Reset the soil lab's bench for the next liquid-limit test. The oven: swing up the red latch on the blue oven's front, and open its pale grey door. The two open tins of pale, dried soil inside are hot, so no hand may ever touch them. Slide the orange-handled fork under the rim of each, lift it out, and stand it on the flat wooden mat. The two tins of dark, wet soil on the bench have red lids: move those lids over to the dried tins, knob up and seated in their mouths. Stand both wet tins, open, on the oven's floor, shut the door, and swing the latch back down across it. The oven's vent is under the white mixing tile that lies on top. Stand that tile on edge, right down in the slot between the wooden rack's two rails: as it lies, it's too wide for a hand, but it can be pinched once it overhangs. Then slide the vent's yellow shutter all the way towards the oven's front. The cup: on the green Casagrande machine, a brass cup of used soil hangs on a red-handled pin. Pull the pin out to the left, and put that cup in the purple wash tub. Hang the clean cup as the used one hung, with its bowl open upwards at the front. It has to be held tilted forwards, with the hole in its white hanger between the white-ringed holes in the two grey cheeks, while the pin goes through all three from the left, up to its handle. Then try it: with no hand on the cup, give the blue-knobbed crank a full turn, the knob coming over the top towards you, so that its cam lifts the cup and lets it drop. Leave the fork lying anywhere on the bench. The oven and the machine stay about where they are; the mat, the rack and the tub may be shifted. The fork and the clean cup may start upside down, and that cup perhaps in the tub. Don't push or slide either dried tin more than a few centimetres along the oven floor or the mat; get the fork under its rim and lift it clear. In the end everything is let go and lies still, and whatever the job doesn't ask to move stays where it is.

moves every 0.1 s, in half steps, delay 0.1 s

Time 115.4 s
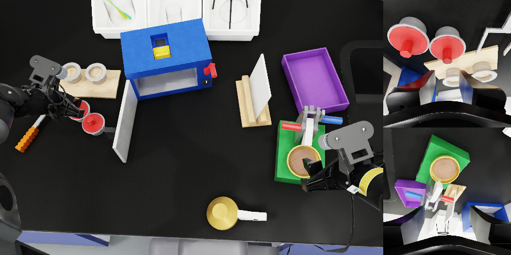C565 R555663308481579559405500470070 L415688360523583550410499544033

L500546496
L500554496
L500546496
L502538496
L503526494
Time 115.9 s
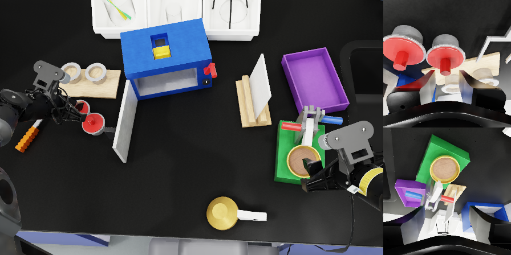C565 R555663308481579559405500470070 L414693360523583551411498545033

L503520494
L503518492
L503518492
L503518492
L505518491
L505516491
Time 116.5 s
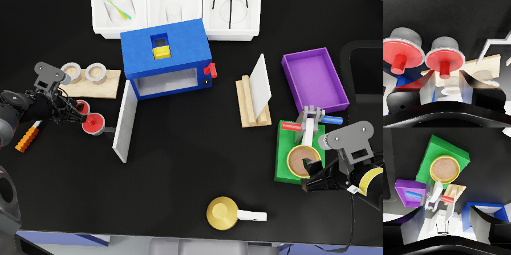C565 R555663308481579559405500470070 L414695360523583550411498545033

L504508496
L502504498
hold
hold
hold
L502500500500500500475
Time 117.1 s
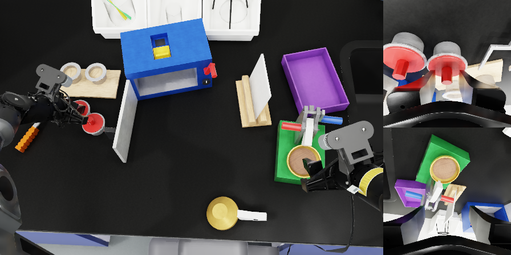C565 R555663308481579559405500470070 L414696359524584549411499545033

L502500500500500500475
L502500500500500500487
L502500500500500500495
L503498508500500500494
L506498518502500500494
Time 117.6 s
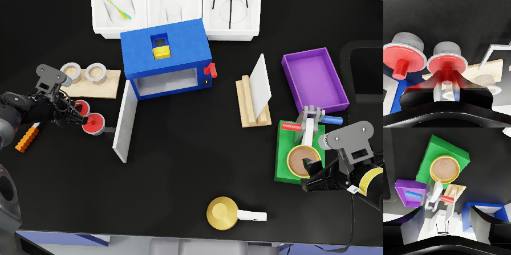C565 R555663308481579559405500470070 L414696359524584549411499545014

L505496530
L504494540
L504494536
L505494528
L504462516
